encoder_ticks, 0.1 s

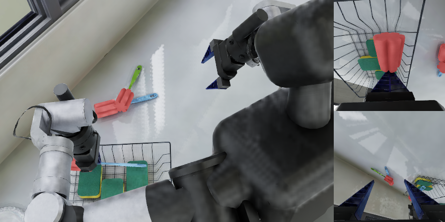R joints -49 -51 33 -129 -57 87 91, 379 -80 203, 34 26 -90, -89 39 -23, 90. L joints -34 72 -29 -98 80 87 4, 332 337 103, -4 -7 -100, 86 -52 0, 0. Camera -130 373 1070, 45 -27 -85, -52 -86 0
1493,1465,2424,582,1396,3041,3082,90,1665,2863,1722,930,2962,3042,2088,0

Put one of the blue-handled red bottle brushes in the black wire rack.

1493,1465,2424,582,1396,3041,3082,91,1679,2835,1702,959,2936,3013,2104,0
